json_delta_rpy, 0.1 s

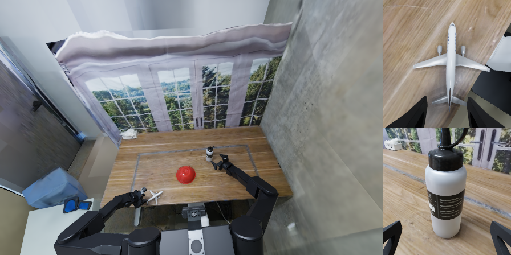R 594 -224 103, 81 55 -19, 56 -83 0, 99. L 335 343 77, 29 -46 -84, -85 -52 -1, 44. Camera -65 0 1227, 68 -3 -74, -8 -100 -3

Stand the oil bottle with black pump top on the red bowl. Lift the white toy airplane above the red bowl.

{"right": {"position": {"x": 9.2, "y": 6.9, "z": -2.1}, "rotation": {"roll": 0.1, "pitch": -0.2, "yaw": -0.1}, "grip": 0.91}, "left": {"position": {"x": 0.0, "y": -2.2, "z": -8.8}, "rotation": {"roll": 0.0, "pitch": 0.2, "yaw": -0.3}}}
